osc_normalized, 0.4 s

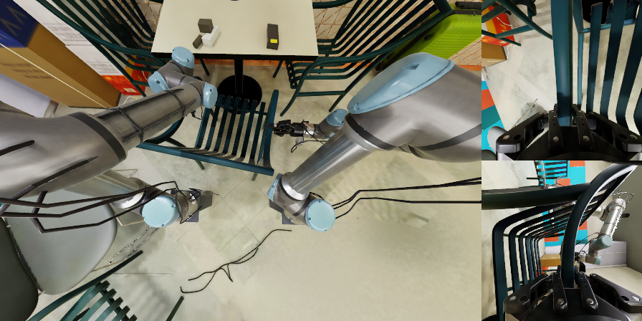R 415 -148 594, 7 100 2, 6 -2 100, 30. L 504 331 583, -14 38 -92, -22 -91 -34, 34. Camera 76 -3 1250, 23 1 -97, 2 -100 -1

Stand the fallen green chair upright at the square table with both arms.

[-0.004, -0.001, -0.014, 0.000, 0.000, 0.000, 1.00, -0.001, 0.001, -0.019, 0.000, 0.000, 0.000, 1.00]
